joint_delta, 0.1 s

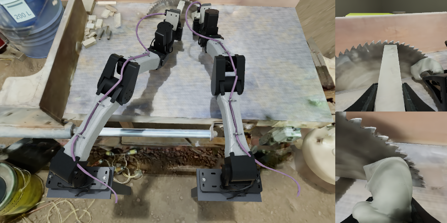R joints 4 175 147 7 -5 -2, 751 -189 28, 92 14 -36, 15 -99 0, 33. L joints -27 169 130 36 -12 1, 677 -68 99, 96 -27 -3, -27 -96 -2, 23. Camera -63 -41 726, 41 0 -91, 2 -100 0

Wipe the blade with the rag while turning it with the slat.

R500500500500500500467 L515508548467473489477
